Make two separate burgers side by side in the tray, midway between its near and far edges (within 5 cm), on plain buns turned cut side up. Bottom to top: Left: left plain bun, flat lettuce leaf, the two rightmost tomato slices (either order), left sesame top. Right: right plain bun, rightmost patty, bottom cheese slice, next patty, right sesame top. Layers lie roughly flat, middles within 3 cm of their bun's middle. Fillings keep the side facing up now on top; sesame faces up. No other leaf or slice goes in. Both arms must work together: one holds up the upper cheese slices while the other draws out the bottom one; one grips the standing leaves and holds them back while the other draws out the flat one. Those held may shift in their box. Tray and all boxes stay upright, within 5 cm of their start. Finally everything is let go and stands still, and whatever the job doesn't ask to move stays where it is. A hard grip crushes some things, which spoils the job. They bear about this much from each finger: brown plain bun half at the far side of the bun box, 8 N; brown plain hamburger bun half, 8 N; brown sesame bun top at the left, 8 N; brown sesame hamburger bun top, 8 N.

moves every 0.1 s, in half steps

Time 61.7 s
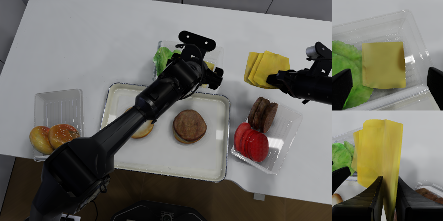C572 R565651320454573549581557491012 L522663335527582550592495460086

L517544546498500514492
L514544538500500512492
L511538533500500510492
L508534523499500508492
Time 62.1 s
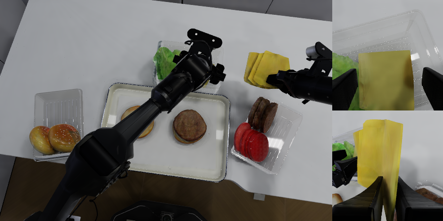C572 R565651320454573549581557491012 L525672341521584549592501461073

L504528516499500506495
L502522512
L502516510501500504500
L502512510
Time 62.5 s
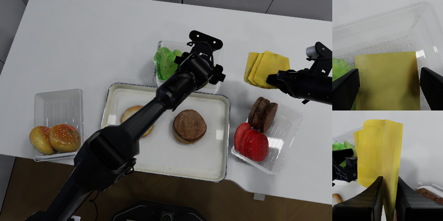C572 R565651320454573549581557491012 L525677343518586549592503461070

L501504506
L501504504
L503508504
L503512504
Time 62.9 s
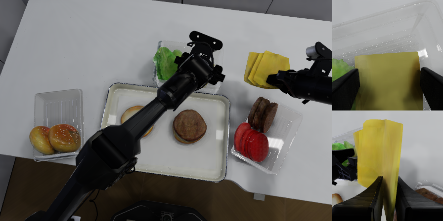C572 R565651320454573549581557491012 L525678343517586549592504461070

L503512504
L503508504
L502506502
L500506502
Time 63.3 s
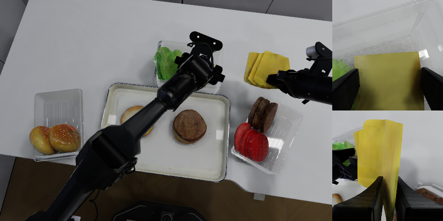C572 R565651320454573549581557491012 L525678344517585549592504461070

L500506502
L500506500
L500506500
L500506500
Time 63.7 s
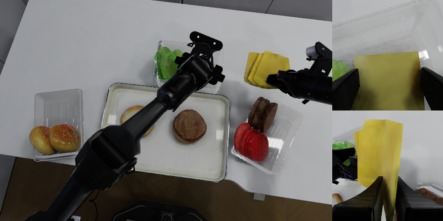C572 R565651320454574549581557491012 L525678344518585550592504460070

L500506498
L500504498
L500504498
L500504498
L500504500
L500504498
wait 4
L498504500500500500506
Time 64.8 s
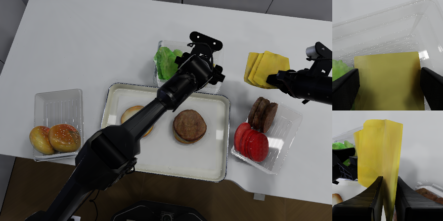C572 R565651320454574549581557491012 L525678344518585550592504460071

L498504500498500500506
L498506500498500500510
L498506498498502500507
L496506499498502500510
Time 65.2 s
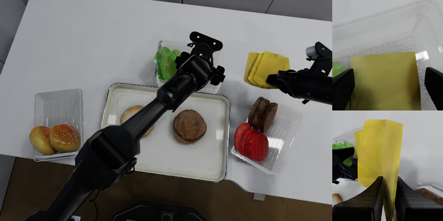C572 R565651320454574549581557491012 L525679344519585550592503460083

L496508499498500500507
L494506499
L498506498
L498506498
L498504498
L498504498
L498504498
L498504498
L498504498
L498504498
L498504498
L498504498
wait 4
L500502498500500500495
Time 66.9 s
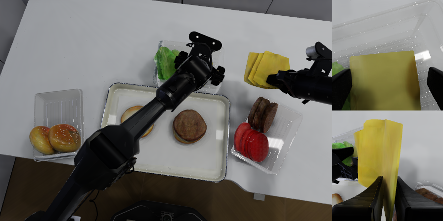C572 R565651320454574549581557491012 L525679344519585550592503460087

L502502498500500500495
L504502497
L508502497
L507502495
L508500497
L508500499
L506500497
L508500499
L506500499
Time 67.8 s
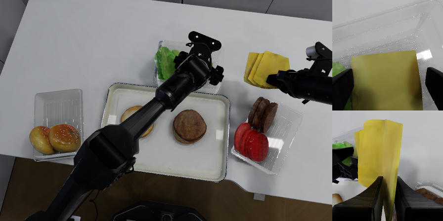C572 R565651320454574549581557491012 L524679344518585550592503460084

L504500499
L504500499
hold
hold
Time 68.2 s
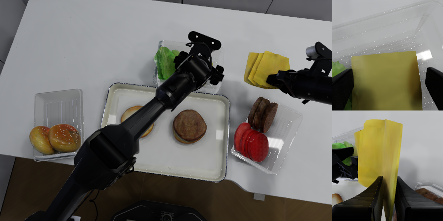C572 R565651320454574549581557491012 L525679344518585550592503461084

hold
L502492498
L502484498
L498484500500502500505
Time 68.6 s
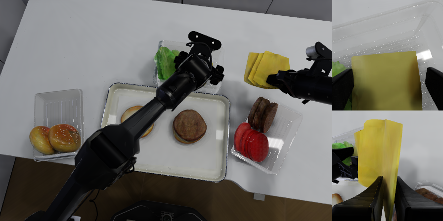C572 R565651320454574549581557491012 L525679344518585550592503461084

L494486503502502500505
L494486503
L494486503
L492486503
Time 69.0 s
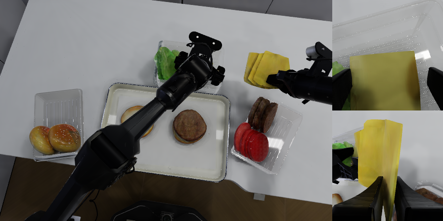C572 R565651320454574549581557491012 L525679344518585549592503461088

L492486503
L492486503
L492486503
L494488503
L496488503
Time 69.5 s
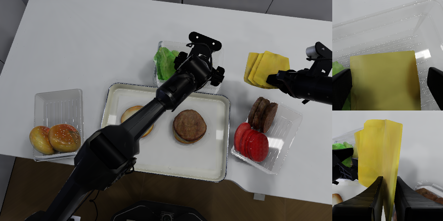C572 R565651320454574549581557491012 L524679344518585549592504460088

L499488504
L499490504
L499490504
L499490504
L499490504
L499492504
L501492504
L501492504
L499494504
L501494504
L501494504
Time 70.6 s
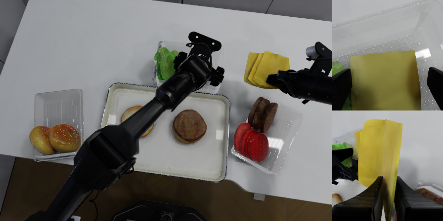C572 R565651320454574549581557491012 L524679343518586549592504460088

L501494504
L502496502
L504494501
L506494501
L506496501
L506496501
L504500501502502498505
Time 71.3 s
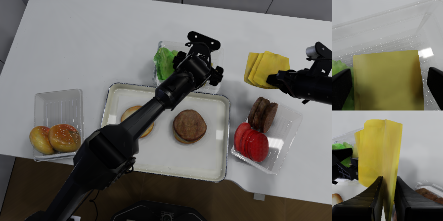C572 R565651320454574549581557491012 L524679344518586549592504461089

L504506501500502498505
L500510500
L496516499
L498514498
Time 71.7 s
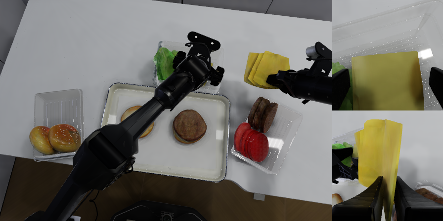C572 R565651320454574549581557491012 L524679344519585549592503460092

L498510498
L498508498
L498508498
L498508498
L498508498
L498508498
L498508498
L498508498
L498508498
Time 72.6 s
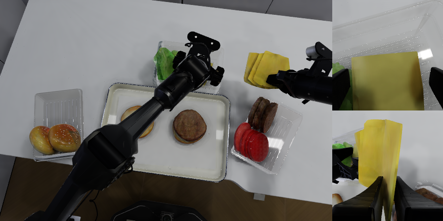C572 R565651320454574549581557491012 L524679344519585549592503460092

L498506498
L498506498
L498506498
L498506498
L498506498
L498504498
L498504498
L498504498
L498504498
L498504500
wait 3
L500504498500500502495
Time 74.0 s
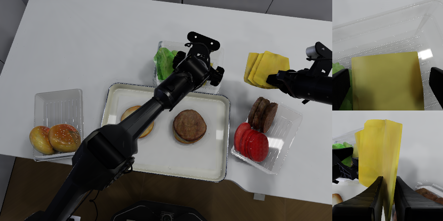C572 R565651320454573549581557491012 L524679344519585549592502460092

L500504498500500502495
L502504498500498502492
L504504497500498500492
L504504497500500500492
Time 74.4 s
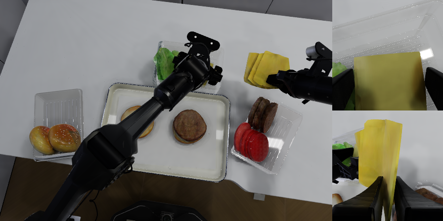C572 R565651320454573549581557491012 L524679344519585549592503460081

L506504497500500500492
L506504497500500500492
L504504497500500500495
L502504500500500500495
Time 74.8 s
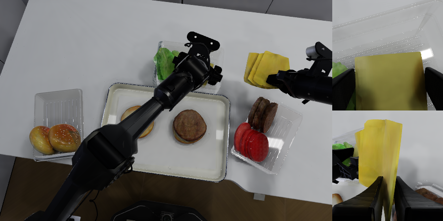C572 R565651320454573549581557491012 L524679344519585549592502460079

L502504500500500500506
hold
L504494501
L508484501
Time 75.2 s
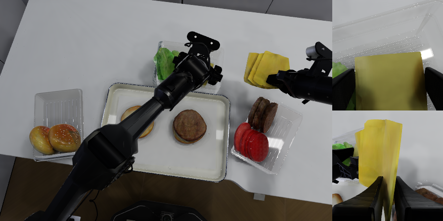C572 R565651320453573549581557491012 L524679344519585549592503461079

L508470501
L510458498
L512440498504502497500
L512422498509502493500
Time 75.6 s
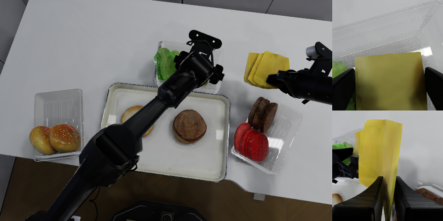C572 R565651320453573549581557491012 L524678344516587547592504462079

L512402498513502490500
L512388498516504485500
L510398500514504488500
L510418502512504488500
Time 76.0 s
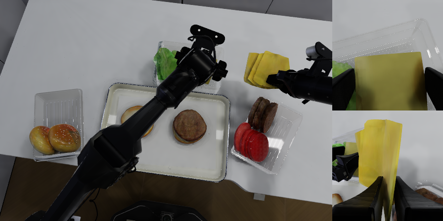C572 R565651320453573549581557491012 L525670343518585550592503462079

L509438503511502490500
L506450501509502493500
L506452501507502493500
L509448505509504493500
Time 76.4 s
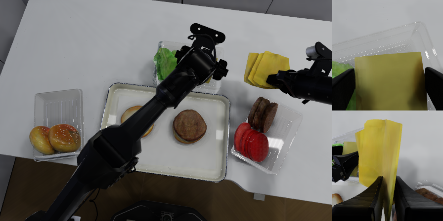C572 R565651320453573549581557491012 L525668344519584550592502462079

L507454503509504493500
L504470501505502495500
L504486501
hold
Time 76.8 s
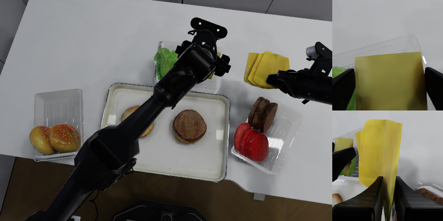C572 R565651320453573549581557491012 L526662344522582553592501461079

L502506500
L500508500
L500508500
L500508500
L500506500
L500506500
L500506500
L500506500
hold
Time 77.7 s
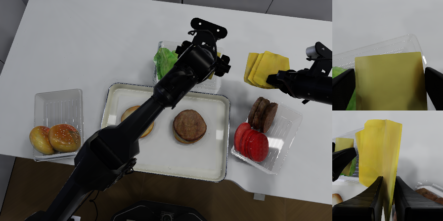C572 R565651320453573549581557491012 L526663344522582553592501461079

hold
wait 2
L493502471496506503500
L489504441495514505500
L486496421497520505500
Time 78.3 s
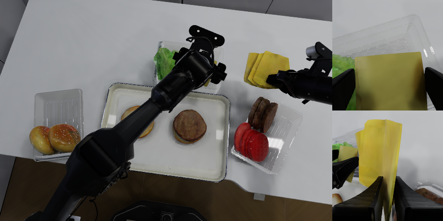C572 R565651320453573549581557491012 L524667338520585549590503457079

L495478442500516500500
L495476442502512498500
L492486432502510498500
L486494421500510500500
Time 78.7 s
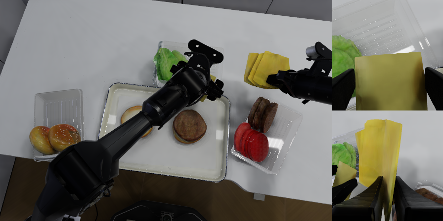C572 R565651320453573549581557491012 L522666328523586546587504451079

L491490443502506498500
L491492445
L487494439
L481498430
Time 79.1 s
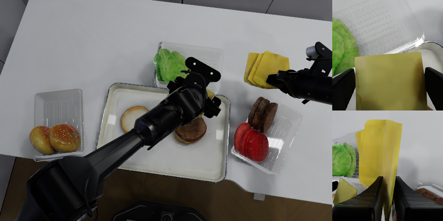C572 R565651320453573549581557491012 L520667315525586545585503448079

L486498448
L489506455
L490508463502500500500
L489508465
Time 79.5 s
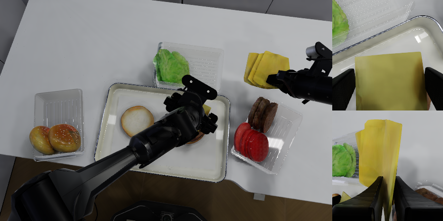C572 R565651320453573549581557491012 L518671306524587544585503448079

L491502471
L495498479
L496498490
L497500496
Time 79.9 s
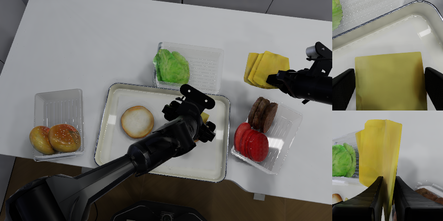C572 R565651320453573549581557491012 L517673302524587544585503448079

L498502500
L500502500
L500504500
L500506500
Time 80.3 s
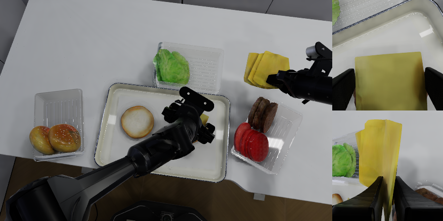C572 R565651320453573549581557491012 L517675302525586545585503448079

L498504500
hold
hold
L496498503
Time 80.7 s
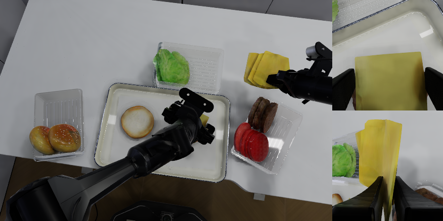C572 R565651320453573549581557491012 L518676302525586545585502448079

L496498503
L496498503
L498498500
hold
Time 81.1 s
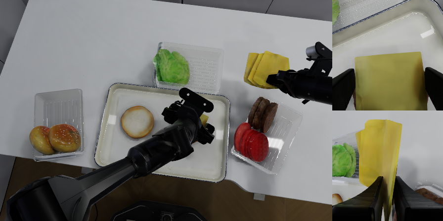C572 R565651320453573549581557491012 L517676302525585546585503448079

L498498500500500500516
L498498500500500500516
L500498500500500500509
hold
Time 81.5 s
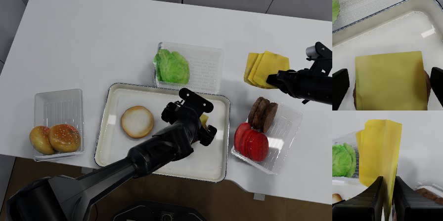C572 R565651320453573549581557491012 L517676302525586545585503448095

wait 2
R471500509 L496476501
R444502519496500499500 L492458499
R421502524493498497500 L492442499
R437504522 L496450499
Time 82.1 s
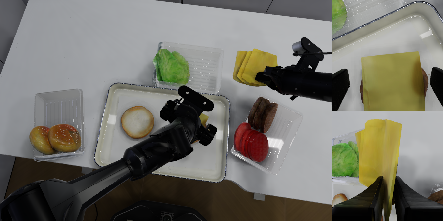C572 R558651322452574547581558490012 L516671302524585546585504447095

R439504524495500497500 L483454511499492492500
R436504528495500495500 L467456521498488488500
R426502532495502495500 L454452529498484484500
R441502523 L463466522498486486500
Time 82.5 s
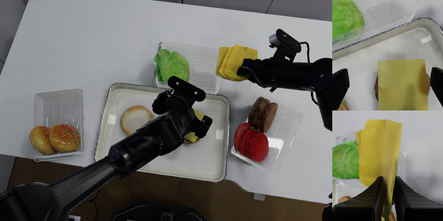C572 R545652326453577543582556489012 L511662305527584548588499452095

R448512520497500492500 L460468527498486486500
R451520522495498491500 L455466533497484482500
R449526524492498489500 L446458541499482480500
R456544517488496486500 L445458549500480476495
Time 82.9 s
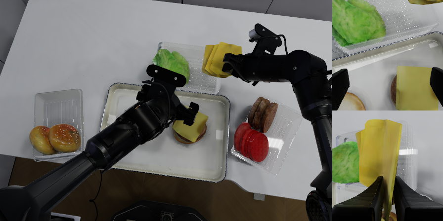C572 R537655330456581540584552487012 L503656310529582550592492461094

R467558509485494480500 L448462555500480476495
R481554505487494482500 L459472547501482480500
R490552502490494485500 L466482556501482480492
R494546501491496491500 L470488565501482478495
